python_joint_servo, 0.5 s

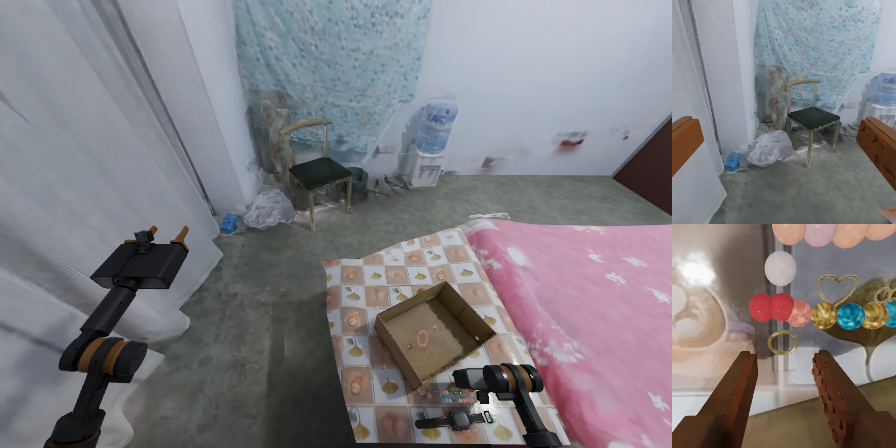R joints 117 -102 90 85 -12 -78 1, 408 -420 20, 20 0 -98, 0 100 0, 26. L joints -100 -93 107 -132 30 31 -19, 629 420 462, 100 -1 1, -1 -100 0, 72. Base. Camera 228 -1 875, 72 0 -69, 0 -100 0
right.servo_j([2.047, -1.776, 1.572, 1.476, -0.205, -1.356, 0.018])
right.gripper.move(0.026)
left.servo_j([-1.742, -1.624, 1.860, -2.301, 0.524, 0.543, -0.339])
left.gripper.move(0.072)
base.move(0.000, 0.000, 0.000)

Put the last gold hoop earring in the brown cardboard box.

right.servo_j([2.047, -1.774, 1.572, 1.461, -0.205, -1.343, 0.018])
right.gripper.move(0.025)
